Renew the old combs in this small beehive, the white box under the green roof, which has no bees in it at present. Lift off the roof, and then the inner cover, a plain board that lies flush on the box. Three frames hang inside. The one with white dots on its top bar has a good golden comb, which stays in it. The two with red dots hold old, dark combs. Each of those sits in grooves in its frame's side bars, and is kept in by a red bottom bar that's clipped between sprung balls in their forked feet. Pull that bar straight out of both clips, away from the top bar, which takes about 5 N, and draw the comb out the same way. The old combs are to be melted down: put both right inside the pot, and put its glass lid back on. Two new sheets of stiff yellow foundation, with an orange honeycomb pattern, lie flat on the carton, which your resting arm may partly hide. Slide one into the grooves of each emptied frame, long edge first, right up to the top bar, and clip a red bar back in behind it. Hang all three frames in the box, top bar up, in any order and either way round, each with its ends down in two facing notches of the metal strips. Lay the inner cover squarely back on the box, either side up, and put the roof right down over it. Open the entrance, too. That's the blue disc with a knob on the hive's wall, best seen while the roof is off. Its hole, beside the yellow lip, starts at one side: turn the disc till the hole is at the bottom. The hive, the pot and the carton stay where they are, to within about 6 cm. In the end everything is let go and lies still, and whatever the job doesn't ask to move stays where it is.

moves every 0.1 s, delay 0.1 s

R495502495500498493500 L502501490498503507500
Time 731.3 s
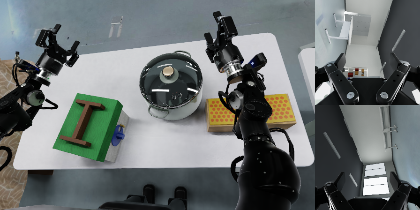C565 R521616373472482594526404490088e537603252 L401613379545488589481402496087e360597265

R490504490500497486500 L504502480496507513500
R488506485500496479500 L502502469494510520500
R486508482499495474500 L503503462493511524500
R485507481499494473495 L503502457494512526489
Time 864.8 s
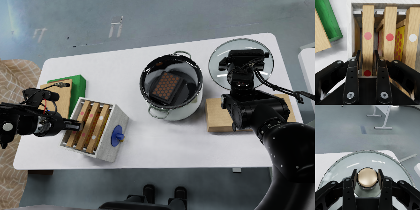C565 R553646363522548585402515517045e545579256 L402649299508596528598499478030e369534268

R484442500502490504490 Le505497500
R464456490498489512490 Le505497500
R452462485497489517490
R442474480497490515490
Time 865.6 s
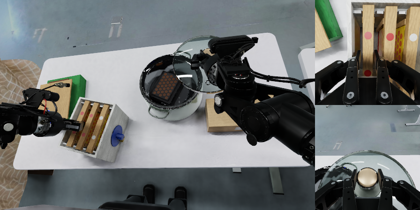C565 R514629349488555582401492491045e551563251 L402649299507596528598499478030e370533268

R432503488501488495490
R443506491500489496490
R451507493499490498490
R466505496500492498490
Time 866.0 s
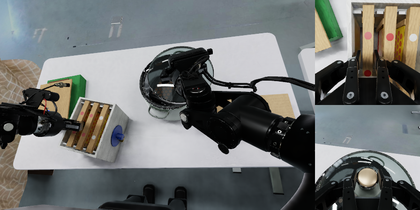C565 R491633344479558579403496476045e545564257 L402649299507596528598499478030e370533268

R476502499500494499490
R488499502
R495496503
R499494504
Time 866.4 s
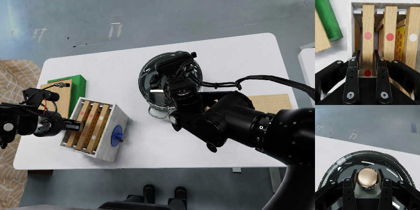C565 R485635343475559576404497471045e542565259 L402649299507596528598499478030e370533268

R500494504
R500494504
R499494503
R499494503
R499495503
R499495503
R500495503
R500495502
R499495502
R499495503
R499495503
R499495502
R500495502
R499495502
R500499503 L499488500
R501502504 L499476500
R501505504 L490477503502496495500
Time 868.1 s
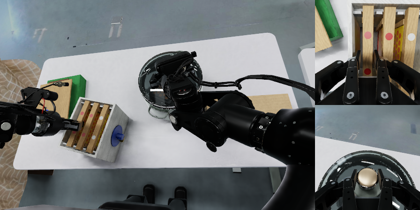C565 R485635344475559577404497471045e542565259 L402645299508596527597499478030e367532265

R500507503 L481484505503492490500
R499503502 L468490505504486485500
L460491506506483481500
R500497502502500500522e496493502 L456499502509481480500
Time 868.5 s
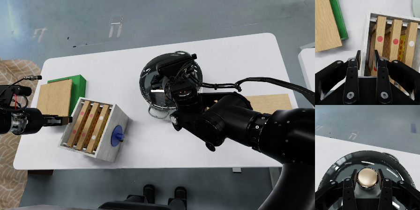C565 R485638344475559577404497471045e541566260 L391640301521591535598481492030e352533252

R500497502502500500522e495491503 L457506499511480480500
R498495502501500500519 L463514494511481480500
R499500499500500500505 L465519492512481481500
L472518491509485486505
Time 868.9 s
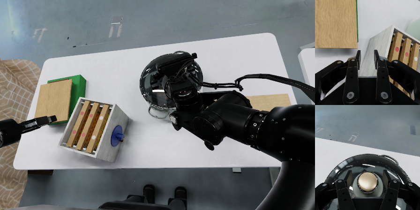C565 R485636345475557578404497472065e540565261 L378642303534574559587452510030e337543238

R500502499 L479516490505489490505
R501502499 L484512494505491491500
R501502499 L484513494505492491500
R501502499e496493502 L486513494505492491500
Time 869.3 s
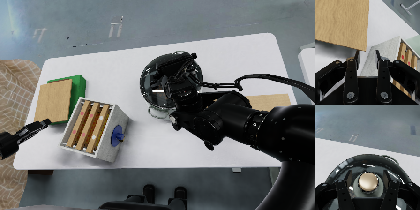C565 R485636345475557578404497471065e540564261 L372646301535562570577438516034e334549238

R501502499e495492502 L487512494504492492500
R498498500 L488512493504492492500
R499499500 L488511494505492491500e496524502
R500502499 L489512494504492491500e491527486
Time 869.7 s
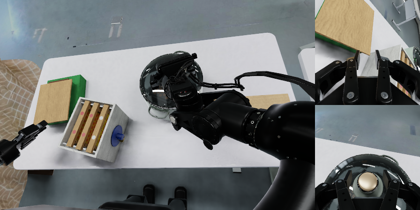C565 R485636345475557578404497472065e539563261 L368649301535550579566427518034e333557240

R500502499 L487511494504491491500
R500502499 L485511493504491491500
R501502499 L484512492504490490500
R501502499e495494502 L484511493503490491500e494529462
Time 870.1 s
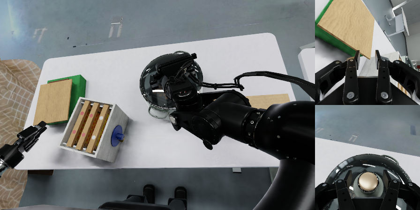C565 R485636345475557578404497471065e539562261 L365651302532540586554418518034e330567232

Re495493502 L484510493503490492500e497527464
R498498501 L484510493503491493500e500525467
R498498501 L488511492502492493500
R500500500 L492508495502493493500
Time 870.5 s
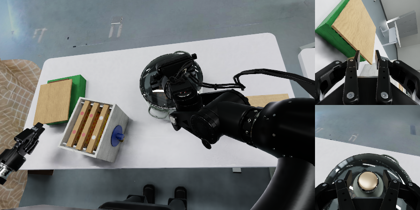C565 R485637345475557578404497471065e538561262 L361653301526532591543412518034e329577220

L493506496502494493500
L492506497503494494500
L492506498503493494500
Re496494501 L492506498503493494500
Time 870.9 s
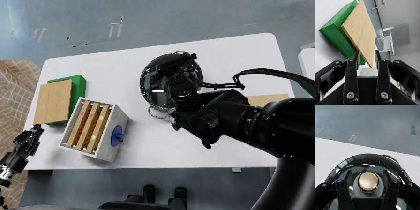C565 R485636345475557578404497471065e538561262 L358654301521525595533407518034e331585212

Re495494502 L493505498503494494500
R498498501 L492505498503494493500
L492505499503493493500
L490505499504492493500
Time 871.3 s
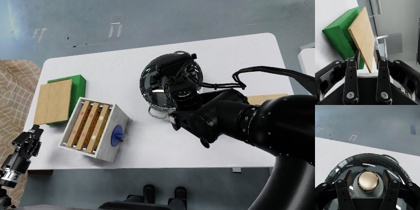C565 R485637345475558578404497471065e537559262 L356655302514519597523404515034e336594205

L491505499504492493500
L489507499504491492500
L490506499505491492500e526528483
L491506499504491493500e525524486
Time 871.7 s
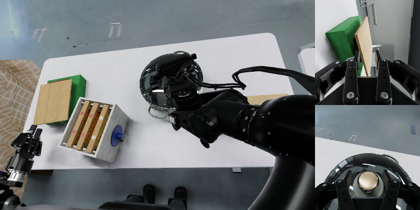C565 R485637345475558578404497471065e536559262 L352655303505510599511401509034e343602200

Re496494501 L491506498503492494500
Re495493501 L493505499503494495500
R498498500 L493504500503494495500
R499498500 L493503501504494495500
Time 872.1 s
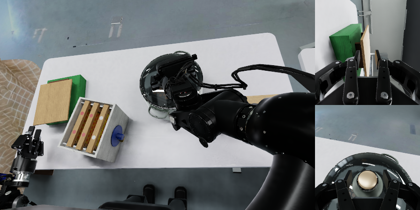C565 R485637345475558578404497472065e535558263 L349657303496506600502400506034e350610196

L494503501504495495500e522517496
L496503500502496496500
L498502500
hold
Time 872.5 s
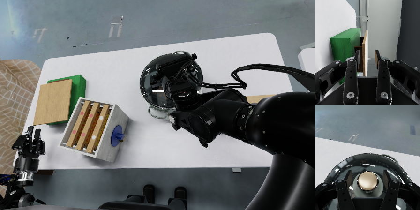C565 R485637345475558578404497472065e536557262 L348658303491503600497400502034e356614196

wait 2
R502487493 L497501509
R504474485 L494502518
R508463478 L495500521
R510458474 L496500519e509511511
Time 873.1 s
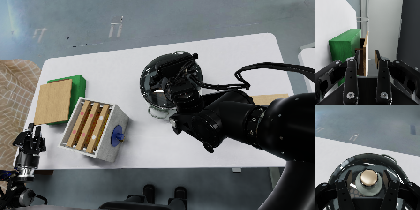C565 R486629339475558577404497471065e539552258 L346658309491503600497400503034e356616199

R510461474 L497500517e511511509
R510466476 L497501515
R508476481e507477479 L499501509
R506482486e502480484 L500500503
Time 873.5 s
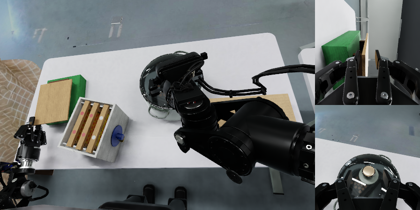C565 R490617328475559577404497472065e545543249 L346658315491503600497400502034e359619202

R500487494 L500501500500501501466e506503498
R500493500 L500501500500501501466e506503498
L499501499499499499479
L500500500499500500494
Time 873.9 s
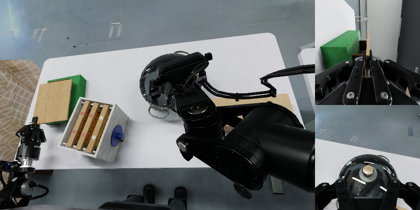C565 R490614327475557578404497471065e545539246 L346659315491503600497400503007e360620203

L500500499500500500494
L500501499500500500494
L501487498
L502474497500501499494
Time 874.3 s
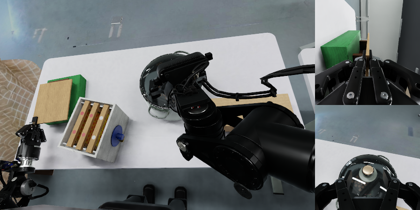C565 R490614327475557578404497471065e545539246 L346657315491504600496400504007e360619200

L514466488501503493494
L527467479500506487494
Re493492500 L543470469501512489494
Re491490500 L550471464504516494494e506479463
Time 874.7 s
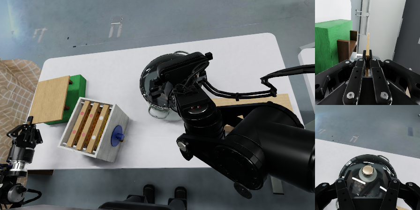C565 R491615326475558577404497472065e545539246 L356643308501503600483401503007e359613190

R497497501 L554480463503517501494e508480468
R497497500 L552485464503517507494
L547492469501513509494
L540498475499508509494
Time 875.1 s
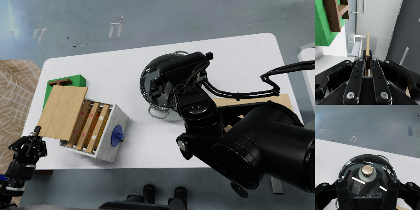C565 R490614327475558578404497471065e543536246 L377637293524500597491400502007e361606179

Re493494501 L530501482499503506494e518495484
Re492493501 L521502487499501504494e520499487
R497498500 L510501493
R497499500 L503499498
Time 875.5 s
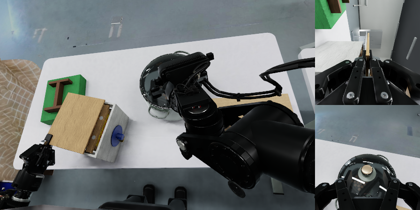C565 R490614327475558578404497472065e541535246 L386638288527503596498400504007e365603174

hold
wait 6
L500504500499500499494
L500507500499500498494
L500509500498500497494
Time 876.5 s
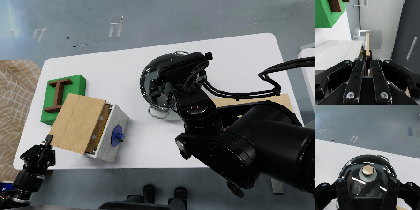C565 R490614327475557578404497471065e541535247 L386639287527504596498400505007e365604174

L500505501
L500505501
L500506501
L501506501e506506501
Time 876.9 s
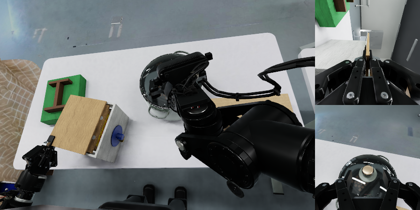C565 R490614327475557578404497471065e541535247 L386641287526505596496400506007e366605175

L501503501e506504500
hold
L499501501500500499525
L499501500500500499525
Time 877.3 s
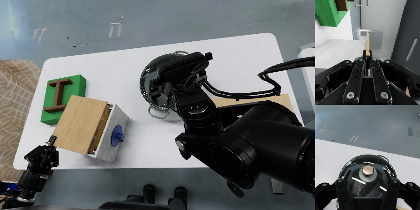C565 R490614327475557578404497471065e541535247 L387642287527504596495400506011e367605175

L499500500500500500520
hold
hold
hold
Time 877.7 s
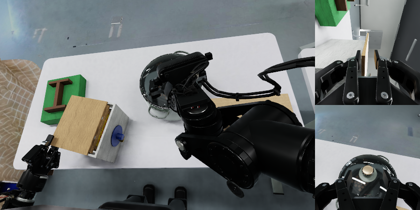C565 R490614327475557578404497471065e541535247 L386642288527504596495400505031e366605175

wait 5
L488501503
L476501506
L476500507499501502500
L483499506499503503500
L492499504496509507509
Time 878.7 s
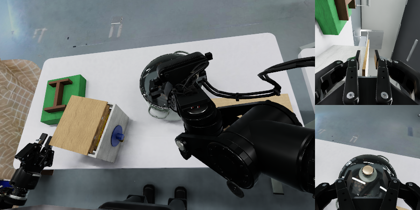C565 R490614327475557578404497471065e541535247 L378642290529506596496400507031e361604177

L497499504494513511509e480490507
L501497504493517515511e474486510
L502497504492519517506
L505497505491521518522
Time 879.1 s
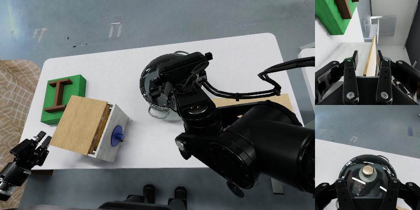C565 R490614327475557578404497471065e541535247 L378643290546524586518403517044e352599182

L507497507491521517520
L509498507491521517525
L509498507492520517515
L510498508492520518513
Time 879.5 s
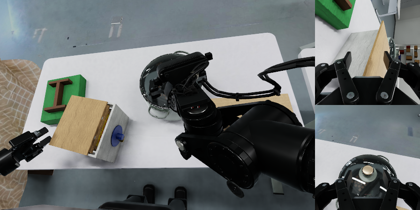C565 R490614327475557578404497471065e541535247 L380643291560547565546414521075e339590194

L511498509492520518506
L513498509492521518508
L512498510492521518506e483472554
L510498511493520519506e489476556
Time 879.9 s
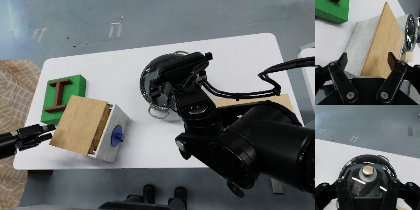C565 R490614327475557578404497471065e541535247 L385644293560569539571431514085e331583212

L508498512493519520500
L509496512495516514500
L510494514498512509500
L509497510497510508500e505493533
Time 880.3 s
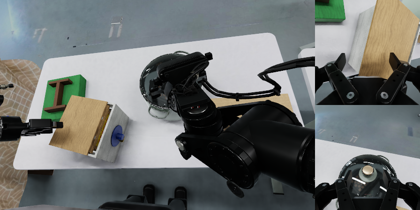C565 R490614327475557578404497471065e541535247 L387645296549585519586449502087e330579231

L509498508496510508500e506489533
L505497509497509509500
L507497509497509508500
L508498508497509507500
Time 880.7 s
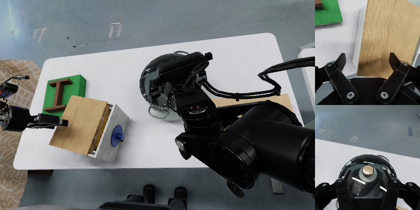C565 R490614327475557578404497471065e541535247 L390645297541591507591460493087e334575243

L506497509497508508500
L506497508498507507500
L506497507498507506500
L505498506498506505500e516473522
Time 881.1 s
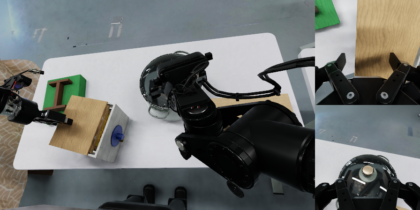C565 R490614327475557578404497471065e541535247 L392645299532595498594468485087e339566254

L504497507499506505500
L503497507499506506500
L504499505498506505500
L503498505499504503500
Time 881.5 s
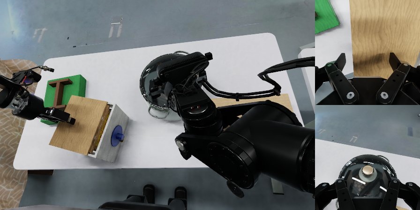C565 R490614327475557578404497471065e541535247 L393645300525597493594474479087e344558260

L501498504
L500499502
hold
hold
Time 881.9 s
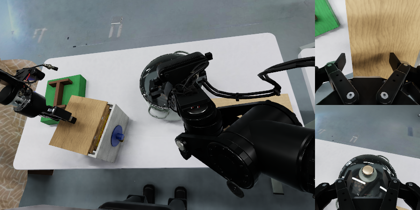C565 R490614327475557578404497471065e541535247 L393645301524597492594475477087e348555263

L505501500
L509503499
L512502497
L511501497e509489506
L512500498e511487506
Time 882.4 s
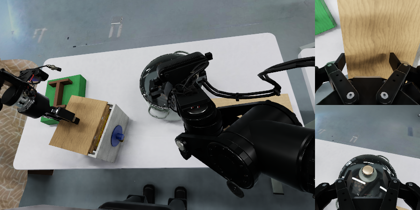C565 R490614327475557578404497471065e541535247 L397646300524597492594475478087e349554264

L512499498
L513499497
L512500497
L512499497
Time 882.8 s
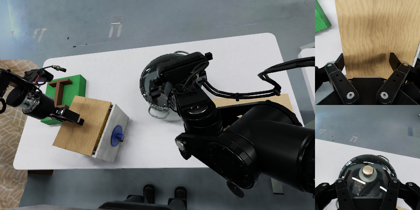C565 R490614327475557578404497471065e541535247 L401645299524597493594475478087e352551266

L511499497e511490505
L501496500e507488501
L492491503
L486483505
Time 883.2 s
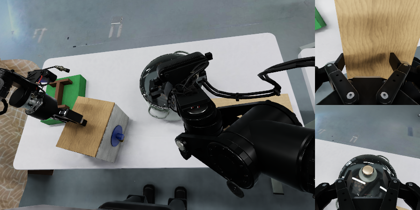C565 R490614327475557578404497471065e541535247 L402644299524597492594475477087e354548266

L485477505
L488478505
L491483505
L495491503e502491497
